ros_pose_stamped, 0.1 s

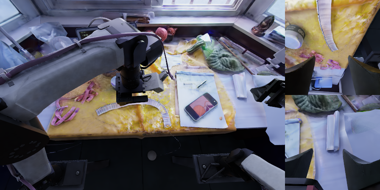R 272 -514 114, 88 -16 -44, -20 -98 -5, 66. L 261 65 133, -1 2 -100, -100 -7 1, 70. Camera 55 4 547, 44 -3 -90, -4 -100 2
right_pose: {position: {x: 0.2716, y: -0.5145, z: 0.1143}, orientation: {x: 0.842, y: -0.098, z: 0.529, w: 0.034}}
right_gripper: {position: 0.0656}
left_pose: {position: {x: 0.2605, y: 0.0655, z: 0.1333}, orientation: {x: -0.731, y: 0.682, z: 0.012, w: 0.004}}
left_gripper: {position: 0.0699}

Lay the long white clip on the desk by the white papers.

right_pose: {position: {x: 0.2716, y: -0.5144, z: 0.1143}, orientation: {x: 0.843, y: -0.098, z: 0.528, w: 0.033}}
right_gripper: {position: 0.0663}
left_pose: {position: {x: 0.2617, y: 0.0608, z: 0.1342}, orientation: {x: -0.731, y: 0.682, z: 0.008, w: 0.004}}
left_gripper: {position: 0.0701}
